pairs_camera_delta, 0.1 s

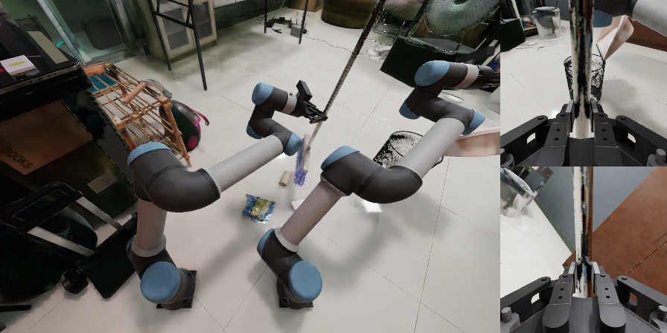R 881 -289 643, 100 8 5, 3 13 -99, 17. L 293 -207 769, 90 17 39, 11 80 -59, 18. Camera 980, 2 -62 -78

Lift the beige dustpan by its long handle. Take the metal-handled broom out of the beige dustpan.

R: position x=-5 y=-1 z=+3 rotation rx=+1.0 ry=-1.3 rz=-0.3 grip=-17 | L: position x=-4 y=-2 z=+3 rotation rx=+0.3 ry=-2.1 rz=+0.4 grip=-18
